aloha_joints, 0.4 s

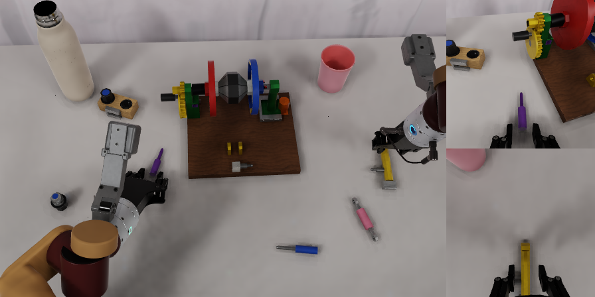R joints 76 35 -85 -59 124 50 -46, 586 -282 44, 29 -3 -96, -12 -99 0, 31. L joints -38 44 62 -91 -72 21 27, 571 146 18, 76 -22 -62, -28 -96 0, 27. Camera 172 42 774, 51 -3 -86, -6 -100 0
[-0.668, 0.770, 1.078, -1.589, -1.263, 0.369, 0.464, 0.38, 1.331, 0.617, -1.484, -1.032, 2.161, 0.878, -0.805, 0.45]

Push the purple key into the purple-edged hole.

[-0.675, 0.752, 1.084, -1.560, -1.254, 0.363, 0.452, 0.00, 1.331, 0.617, -1.484, -1.032, 2.161, 0.878, -0.805, 0.46]
